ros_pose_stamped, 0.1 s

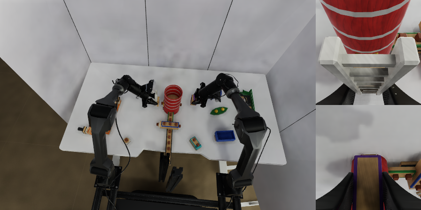R 399 -117 104, 1 49 -87, -100 3 0, 31. L 397 96 74, -2 -71 -70, -100 4 -1, 31. Camera -149 49 993, 49 3 -87, 7 -100 1
right_pose: {position: {x: 0.3990, y: -0.1172, z: 0.1042}, orientation: {x: -0.674, y: 0.694, z: 0.178, w: 0.180}}
right_gripper: {position: 0.0311}
left_pose: {position: {x: 0.3972, y: 0.0957, z: 0.0743}, orientation: {x: 0.638, y: -0.667, z: 0.270, w: 0.274}}
left_gripper: {position: 0.0310}

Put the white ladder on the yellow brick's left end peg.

right_pose: {position: {x: 0.3980, y: -0.1192, z: 0.1012}, orientation: {x: -0.675, y: 0.694, z: 0.175, w: 0.178}}
right_gripper: {position: 0.0000}
left_pose: {position: {x: 0.3989, y: 0.0938, z: 0.0733}, orientation: {x: 0.643, y: -0.660, z: 0.274, w: 0.277}}
left_gripper: {position: 0.0000}
